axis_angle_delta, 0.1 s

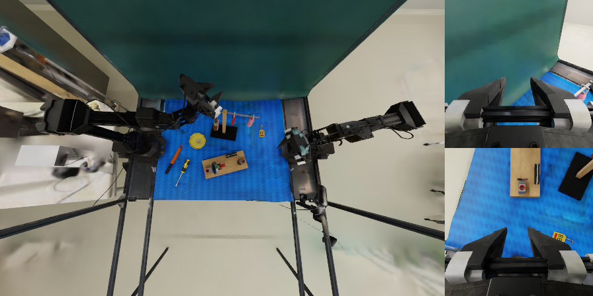R -56 -264 237, -16 51 -85, 96 29 -1, 33. L 160 29 377, 73 -66 -18, -68 -73 -8, 35. Camera -158 7 802, 20 0 -98, 1 -100 0

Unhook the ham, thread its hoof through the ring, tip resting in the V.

right position: 0.0 0.0 0.0; rotation: -0.55 0.78 -0.28 0.2; gripper: 3.4
left position: -6.0 -1.7 -1.9; rotation: -0.31 0.52 0.80 11.9; gripper: 3.5
